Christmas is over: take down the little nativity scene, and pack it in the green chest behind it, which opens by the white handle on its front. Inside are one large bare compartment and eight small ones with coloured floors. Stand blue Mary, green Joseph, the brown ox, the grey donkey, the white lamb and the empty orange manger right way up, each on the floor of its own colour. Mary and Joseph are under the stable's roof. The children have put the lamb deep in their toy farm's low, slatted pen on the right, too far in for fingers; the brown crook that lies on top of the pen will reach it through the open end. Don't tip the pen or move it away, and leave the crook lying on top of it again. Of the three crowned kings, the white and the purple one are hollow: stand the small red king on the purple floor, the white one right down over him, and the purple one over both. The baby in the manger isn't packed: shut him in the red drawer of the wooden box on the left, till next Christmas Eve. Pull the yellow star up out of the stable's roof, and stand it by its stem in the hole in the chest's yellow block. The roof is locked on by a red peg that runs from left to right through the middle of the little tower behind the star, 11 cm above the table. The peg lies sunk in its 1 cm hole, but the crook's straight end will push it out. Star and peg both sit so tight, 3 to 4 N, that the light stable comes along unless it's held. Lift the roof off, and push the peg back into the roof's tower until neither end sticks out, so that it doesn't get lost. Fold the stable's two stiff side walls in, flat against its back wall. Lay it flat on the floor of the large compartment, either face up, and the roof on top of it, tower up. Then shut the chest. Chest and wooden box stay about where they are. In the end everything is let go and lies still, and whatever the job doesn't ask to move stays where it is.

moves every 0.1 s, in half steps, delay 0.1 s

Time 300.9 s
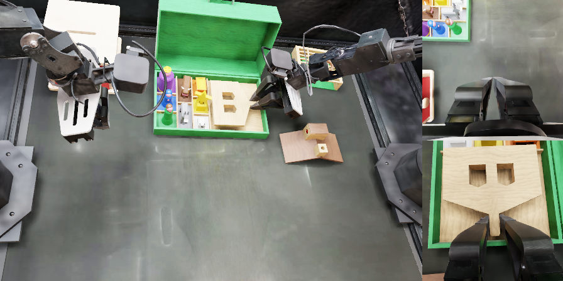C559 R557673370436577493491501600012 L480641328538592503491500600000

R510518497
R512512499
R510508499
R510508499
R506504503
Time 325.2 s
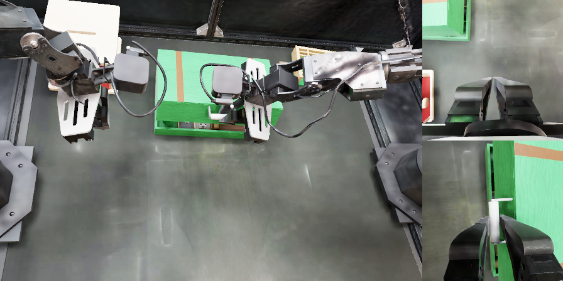C559 R533653345457589514494482598012 L480641328538592503491500600000

R507534489
R505532490
R505532490498498496490
R503528490
R501528492
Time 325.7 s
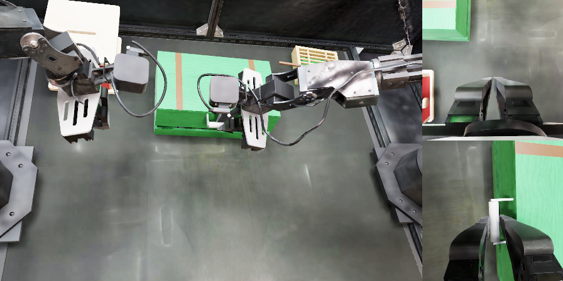C559 R533657343457589512494484598012 L480641328538592503491500600000

R501528492498496498490
R503522494
R505514494
R502508496
R504510496
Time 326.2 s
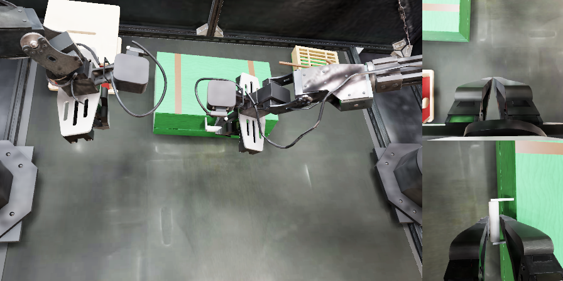C559 R533660343457590511494485599012 L480641328538592503491500600000

R504508496
R504508496
R504510496
R504508498
R504506500
R504504500
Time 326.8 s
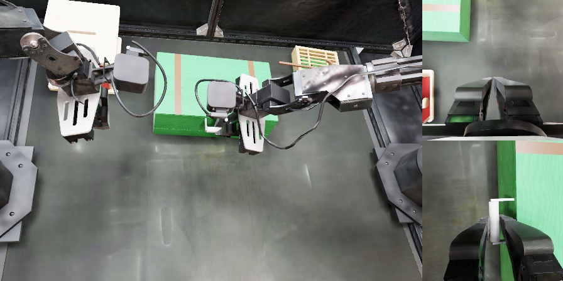C559 R533660343457589511493485599012 L480641328538592503491500600000

R504504500
R504504500
R504504500
R502504502
R502504500
R502504500
R504504500
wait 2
R500502500500500500514
R500500500500500500513
R498500498500502500510
R496492500
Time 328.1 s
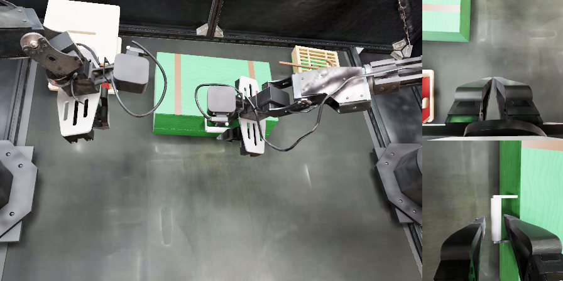C559 R534662342458590511490484598023 L480641328538592503491500600000

R496492500
R494492499
R504462496497504506500
R513432495499502508500
R521418492499500508500
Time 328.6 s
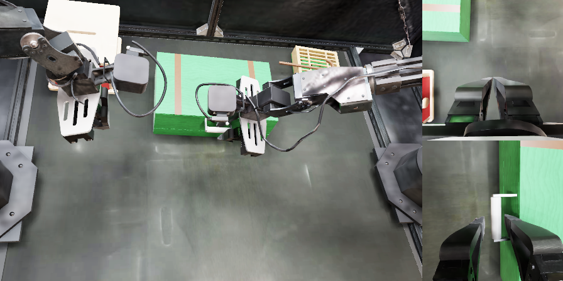C559 R535660343458590511492484598024 L480641328538592503491500600000

R527422490
R519450490
R509474491
R503490490
R501490492
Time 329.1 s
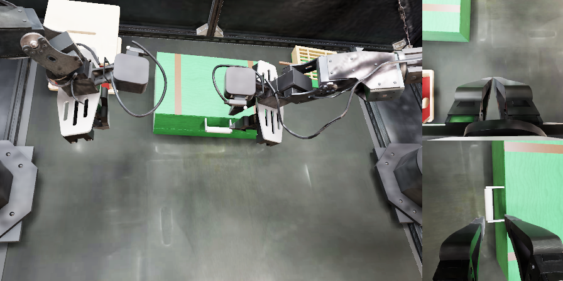C559 R538650342456589512494484599024 L480641328538592503491500600000

R503496490500498500500
R503502490502498498500
R503510492
R501506494
R500506496
R500504496
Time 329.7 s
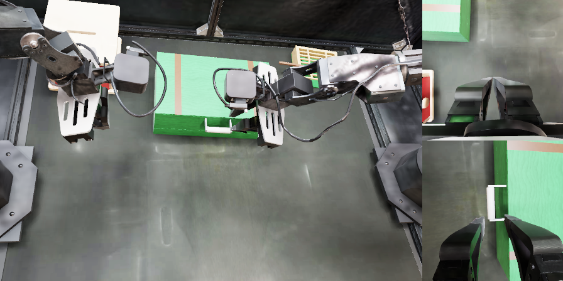C559 R538650342457589512493484598024 L480641328538592503491500600000

R500504496
R500504498
R498504496
R498504496
hold
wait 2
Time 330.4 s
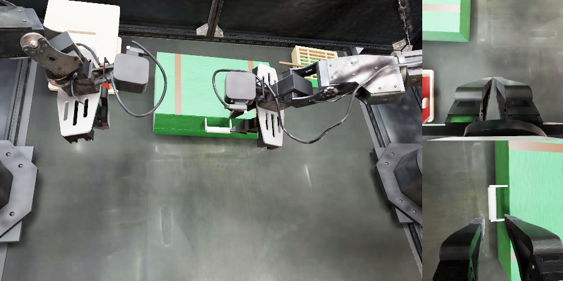C559 R538650341457589512493484598024 L480641328538592503491500600000

hold
hold
hold
hold
hold
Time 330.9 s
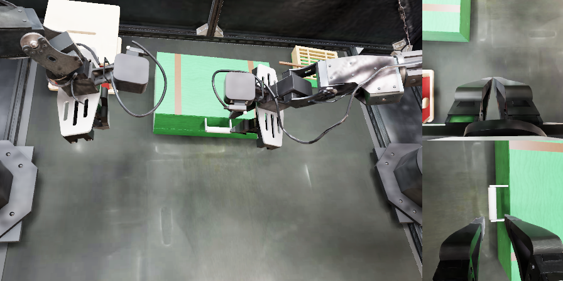C559 R538651341457589512493484598024 L480641328538592503491500600000

hold
hold
hold
hold
hold
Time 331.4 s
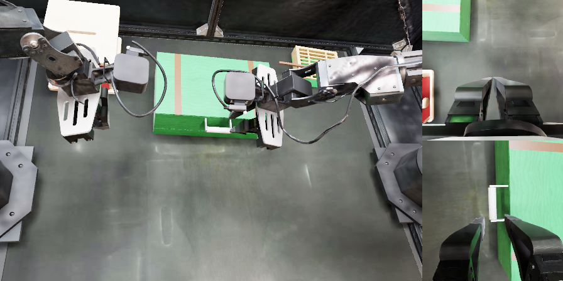C559 R538651341457589512493484598024 L480641328538592503491500600000

done
